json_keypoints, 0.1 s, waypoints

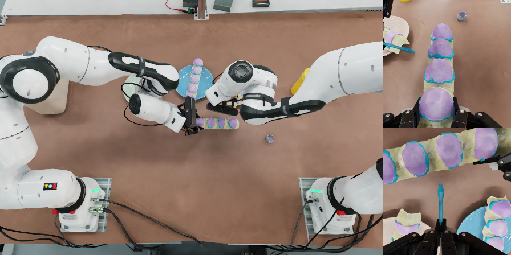R 403 -71 115, 21 9 -97, 21 97 13, 4. L 304 14 71, 6 -66 -75, -100 -4 -5, 46. Camera -42 33 1046, 32 2 -95, 0 -100 -2
{"right": {"points": [378.6, -81.7, 232.2, 401.0, -83.2, 113.6, 406.0, -59.6, 116.8]}, "left": {"points": [296.2, 93.4, 161.1, 271.0, 13.0, 69.5, 337.1, 15.4, 73.1]}}

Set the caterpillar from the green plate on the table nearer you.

{"right": {"points": [377.2, -102.1, 243.9, 402.1, -108.5, 126.3, 404.2, -88.5, 127.4]}, "left": {"points": [274.1, 93.8, 124.1, 242.2, 13.6, 34.5, 308.3, 14.4, 34.6]}}
